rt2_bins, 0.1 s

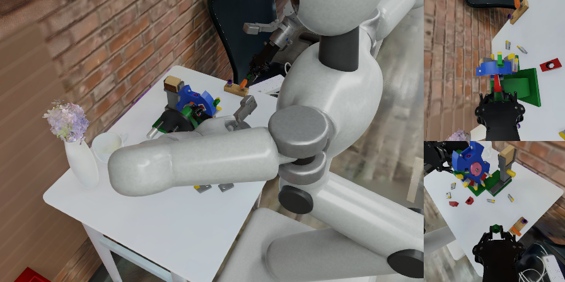R 318 -326 153, 35 55 -75, 76 -64 -11, 20. L 374 -20 173, 76 -49 -43, -49 -1 -87, 19. Camera -76 710 983, 32 -60 -73, -88 -47 0

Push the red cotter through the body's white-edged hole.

0 128 128 128 128 128 128 255 128 127 128 128 128 128 255
